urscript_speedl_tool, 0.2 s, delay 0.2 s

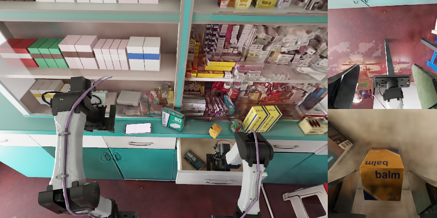R 322 1018 401, -5 92 38, 100 7 -4, 83. L -253 557 387, 4 90 44, 100 -1 -6, 87. Camera 1067, 0 75 67, 100 0 0

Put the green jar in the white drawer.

speedl(in_tool([0.042, -0.001, -0.095, 0.15, 0.08, 0.08]), a=5) # right
rq_move(7) # right
speedl(in_tool([0.000, 0.000, 0.000, 0.00, 0.00, 0.00]), a=5) # left
rq_move(0) # left
